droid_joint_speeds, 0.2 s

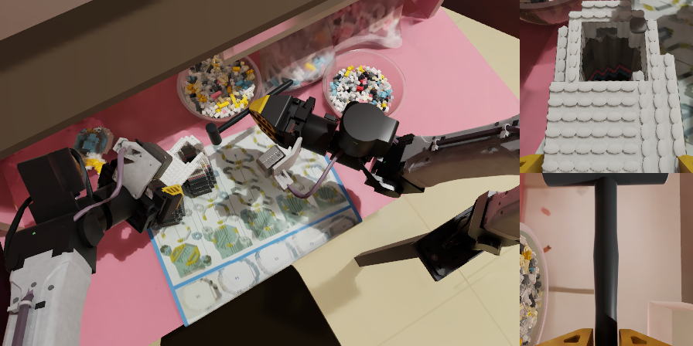R joints 37 96 31 61 2 -90, 362 -47 166, 82 57 -7, 6 4 100, 10. L joints -10 94 62 -29 39 49, 352 145 121, 26 -68 -69, -93 -36 -1, 55. Camera 123 84 728, 25 -14 -96, -50 -87 0

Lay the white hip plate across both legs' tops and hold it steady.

[-0.22, -0.54, -0.22, -0.41, -0.19, 0.22, 1.00, 0.00, 0.00, 0.00, 0.00, 0.00, 0.00, 0.62]
